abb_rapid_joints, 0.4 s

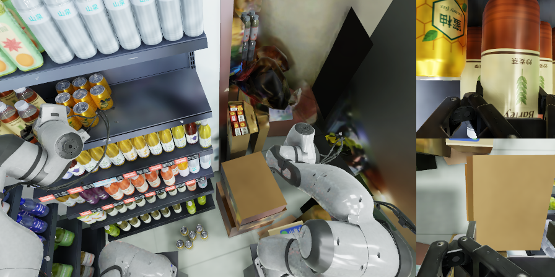R joints 0 -21 -14 -155 -7 134 -21, 374 -368 -296, -1 -1 -100, -21 98 0, 89. L joints -24 -47 39 -132 89 132 -73, 468 597 104, 62 69 -37, -75 67 1, 62. Camera -86 8 740, 55 -2 -84, -8 -100 -3
T_ROB_R: MoveAbsJ [-0.4,-21.3,-13.9,-154.9,-7.4,133.8,-21.3], vmax, fine, tool0;
T_ROB_R: g_MoveTo 88.8;
T_ROB_L: MoveAbsJ [-23.9,-46.8,38.6,-132.1,89.0,132.2,-72.6], vmax, fine, tool0;
T_ROB_L: g_MoveTo 61.7;

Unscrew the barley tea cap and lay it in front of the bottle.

T_ROB_L: MoveAbsJ [-19.9,-66.8,36.1,-142.3,83.4,135.7,-55.2], vmax, fine, tool0;
T_ROB_L: g_MoveTo 22.6;
